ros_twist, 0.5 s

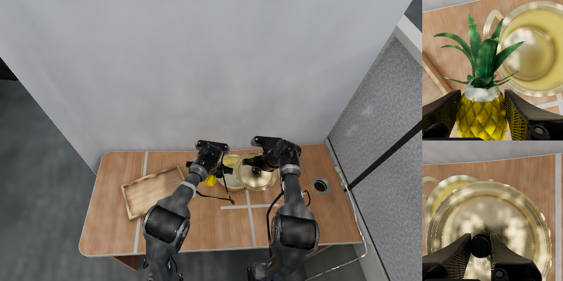R 366 -173 157, 29 22 -93, 3 -97 -22, 22. L 356 8 140, 22 -4 -97, -20 -98 -1, 50. Camera -83 32 998, 57 -3 -82, -4 -100 1

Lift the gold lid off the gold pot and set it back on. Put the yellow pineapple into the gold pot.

right_twist: {linear: {x: -0.149, y: -0.128, z: -0.005}, angular: {x: 0.01, y: 0.03, z: -0.61}}
right_gripper: {position: 0.011}
left_twist: {linear: {x: 0.024, y: -0.118, z: -0.003}, angular: {x: 0.00, y: -0.06, z: -0.53}}
left_gripper: {position: 0.040}
